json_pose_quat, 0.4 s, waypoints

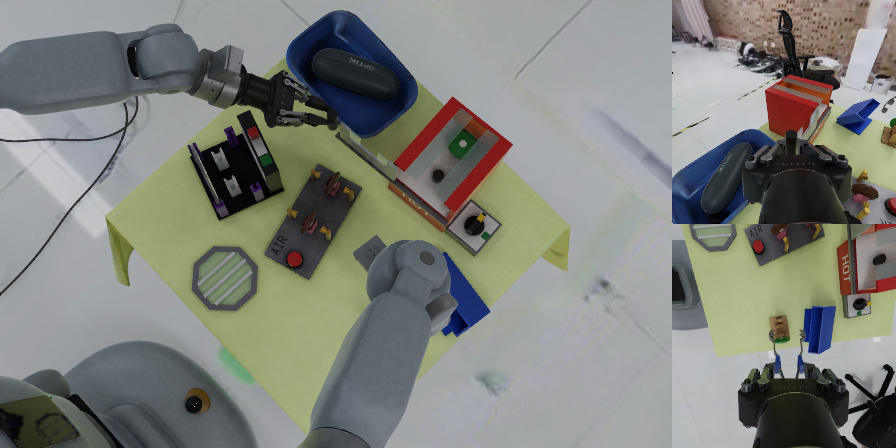R 522 -237 239, 3 -17 -99, 99 -12 5, 44. L 681 113 181, 54 -66 -53, -77 -63 0, 19. Camera 361 -228 1448, 15 16 -98, 72 -69 0
{"right": {"position": [0.522, -0.237, 0.239], "rotation": [0.074, 0.745, 0.661, -0.043], "gripper": 0.044}, "left": {"position": [0.681, 0.113, 0.181], "rotation": [0.209, 0.791, -0.373, 0.438], "gripper": 0.019}}

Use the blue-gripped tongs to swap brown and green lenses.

{"right": {"position": [0.523, -0.248, 0.239], "rotation": [0.082, 0.713, 0.690, -0.099], "gripper": 0.042}, "left": {"rotation": [0.210, 0.791, -0.374, 0.438], "gripper": 0.013}}
